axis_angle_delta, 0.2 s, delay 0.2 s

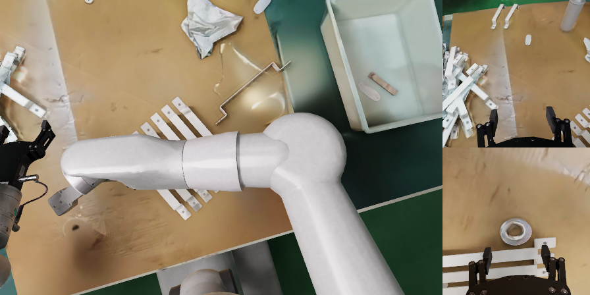R 350 119 76, -2 7 -100, 92 39 1, 70. L 458 231 273, 80 -11 -59, -13 -99 0, 70. Camera 300 -80 874, 5 -6 -100, -27 -96 4

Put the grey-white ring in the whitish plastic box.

right position: 0.0 0.5 -1.9; rotation: -0.46 -0.05 0.89 1.2; gripper: 7.0
left position: 0.0 0.0 0.0; rotation: 0.92 -0.31 -0.24 0.1; gripper: 7.1
